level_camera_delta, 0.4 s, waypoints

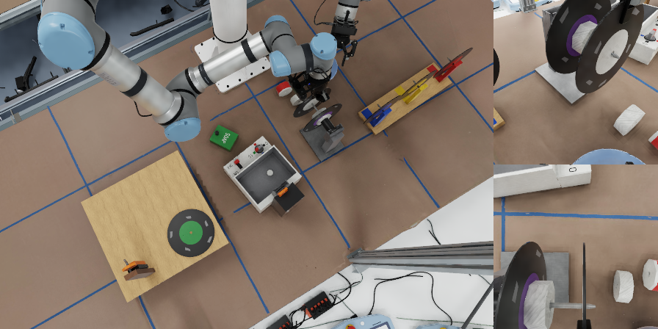R 247 1228 590, 7 100 1, -53 3 85, 3. L 342 1292 762, -12 74 -66, -98 0 19, 75. Camera 1445, 0 97 26, 100 0 0

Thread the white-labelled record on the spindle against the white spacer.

R524500461500500499498 L501501501500500501501
